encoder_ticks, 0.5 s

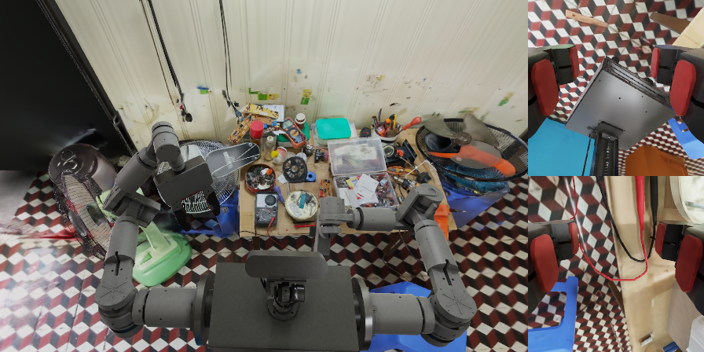R joints -18 86 10 -102 53 106 6, 389 -175 5, 34 -5 -94, 93 -10 35, 106. L joints -158 -76 135 -91 -77 126 -101, 377 304 173, -16 -10 -98, 51 -86 0, 106. Camera -133 34 1333, 52 2 -85, 3 -100 -1
1839,3030,2163,892,2652,3251,2111,106,250,1185,3587,1013,1169,3480,904,106

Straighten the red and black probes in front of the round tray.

1834,3031,2157,895,2644,3247,2112,106,250,1185,3587,1013,1169,3480,904,106
